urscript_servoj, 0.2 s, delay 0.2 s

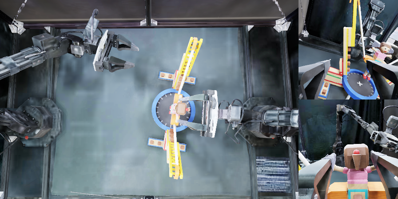R joints -7 -7 70 -1 -85 1, 34 -102 252, 9 93 35, 100 -9 -1, 56. L joints 52 7 34 71 -69 -68, 210 50 235, -17 -98 -1, -91 16 39, 61. Camera 0 -7 853, 11 1 -99, 0 -100 -1
servoj([-0.1142, -0.1136, 1.2136, -0.0099, -1.4890, 0.0146]) # right
rq_move(27) # right
servoj([0.9135, 0.1276, 0.5928, 1.2373, -1.2053, -1.1939]) # left
rq_move(5) # left

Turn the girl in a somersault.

servoj([-0.1132, -0.1157, 1.2039, -0.0044, -1.5229, -0.0110]) # right
rq_move(22) # right
rq_move(3) # left
